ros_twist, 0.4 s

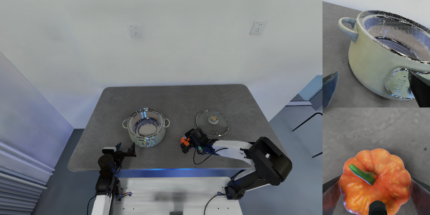R 282 -102 28, 49 35 -79, 57 -82 -1, 79. L 230 261 121, 93 -24 -29, -16 -94 29, 87. Camera -124 41 838, 66 2 -75, -1 -100 -3

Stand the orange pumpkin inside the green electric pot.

right_twist: {linear: {x: -0.001, y: 0.003, z: 0.049}, angular: {x: 0.00, y: 0.00, z: 0.00}}
right_gripper: {position: 0.038}
left_twist: {linear: {x: 0.000, y: 0.000, z: 0.000}, angular: {x: 0.00, y: 0.00, z: 0.00}}
left_gripper: {position: 0.087}
